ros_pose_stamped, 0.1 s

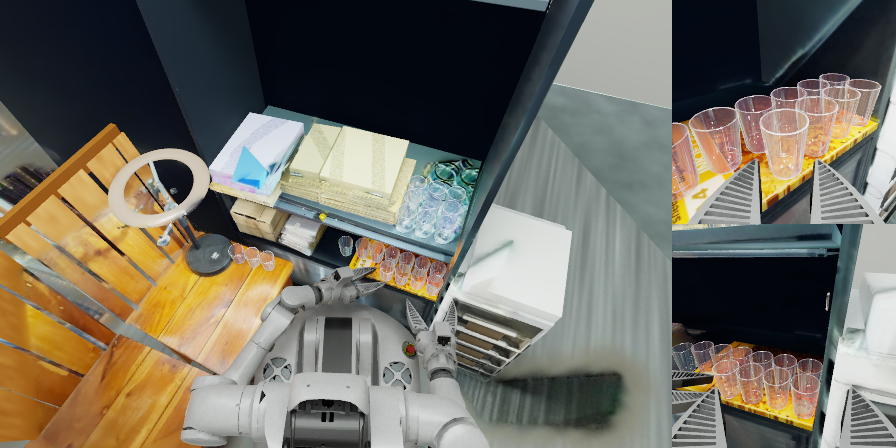R 358 -268 169, 93 -2 -36, -2 -100 2, 118. L 502 -124 48, 47 -80 -38, -86 -51 1, 51. Camera -125 -29 1279, 56 4 -82, 5 -100 -1
right_pose: {position: {x: 0.3581, y: -0.2680, z: 0.1688}, orientation: {x: 0.825, y: -0.001, z: 0.565, w: 0.014}}
right_gripper: {position: 0.1184}
left_pose: {position: {x: 0.5023, y: -0.1235, z: 0.0480}, orientation: {x: 0.724, y: -0.410, z: 0.481, w: 0.278}}
left_gripper: {position: 0.0513}

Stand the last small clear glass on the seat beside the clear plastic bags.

right_gripper: {position: 0.1183}
left_pose: {position: {x: 0.5158, y: -0.1436, z: 0.0420}, orientation: {x: 0.722, y: -0.411, z: 0.483, w: 0.278}}
left_gripper: {position: 0.0537}
